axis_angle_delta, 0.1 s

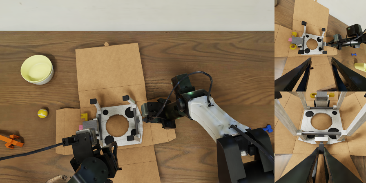R 349 -38 37, -10 70 -70, 99 14 0, 12. L 228 90 201, 68 -25 -69, 9 -90 42, 50. Camera 151 3 818, 37 0 -93, 1 -100 0

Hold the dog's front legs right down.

right position: -0.2 0.2 0.2; rotation: 0.82 -0.01 0.57 1.1; gripper: 0.6
left position: -1.0 1.5 0.3; rotation: -0.26 0.58 -0.77 17.7; gripper: 1.0
